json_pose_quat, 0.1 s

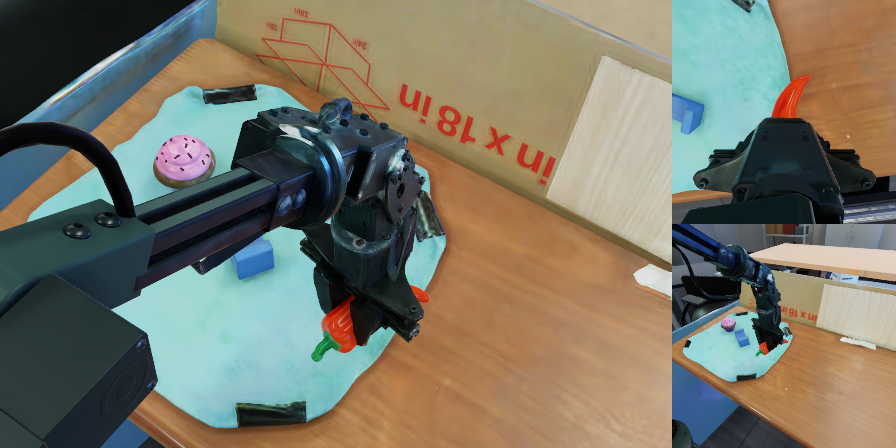R 270 12 67, 0 1 -100, -15 -99 -1, 25. Camera 20 -157 576, 48 36 -80, 60 -80 0
{"arm": {"position": [0.270, 0.012, 0.067], "rotation": [0.003, -0.997, 0.074, 0.002], "gripper": 0.025}}

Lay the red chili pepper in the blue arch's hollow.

{"arm": {"position": [0.283, 0.082, 0.076], "rotation": [-0.003, -0.991, 0.131, 0.004], "gripper": 0.014}}
